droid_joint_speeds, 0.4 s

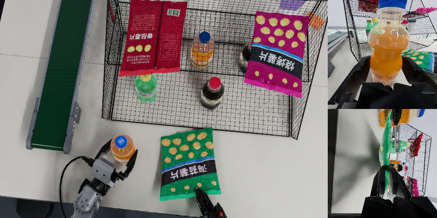R joints -6 -60 52 -41 -51 21 -1, 226 -50 60, 73 63 -27, 25 12 96, 8. L joints 13 15 7 -22 -16 2 -18, 289 160 70, 96 -27 -3, -27 -96 0, 60. Camera 31 -13 1328, 29 8 -95, 26 -97 0

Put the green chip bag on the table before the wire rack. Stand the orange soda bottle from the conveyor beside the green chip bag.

[0.00, 0.00, 0.00, -0.01, -0.01, 0.00, 0.02, 1.00, 0.00, -0.01, 0.00, 0.01, 0.01, -0.02, 0.00, 0.69]
